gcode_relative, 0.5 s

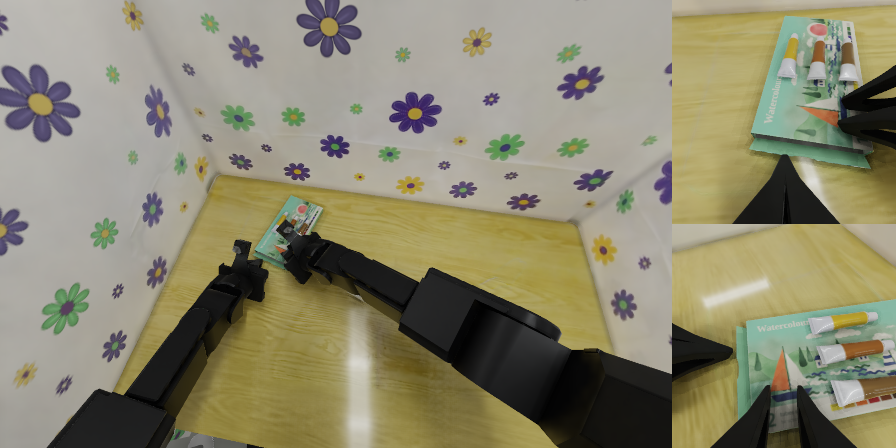R 523 138 29, 45 64 -62, 82 -57 -1, 20. L 499 205 20, 78 -23 -58, -28 -96 0, 0. Base. Camera 214 28 678, 51 -1 -86, 0 -100 1

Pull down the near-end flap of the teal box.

T1 G91 G1 X0.0 Y-0.2 Z0.0
T2 G91 G1 X0.7 Y-2.6 Z10.0 A0.0 B0.5 C-0.4 S0.0
